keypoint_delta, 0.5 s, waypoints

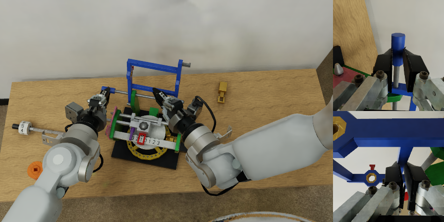R -32 814 427, -56 20 80, -6 96 -28, 10. L -171 839 439, 18 46 87, 9 -89 45, 16. Camera 1214, 0 91 41, 100 0 0

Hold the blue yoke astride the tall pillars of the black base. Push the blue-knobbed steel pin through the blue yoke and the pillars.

R500500500499509497500490503 L517500497499514492502486506
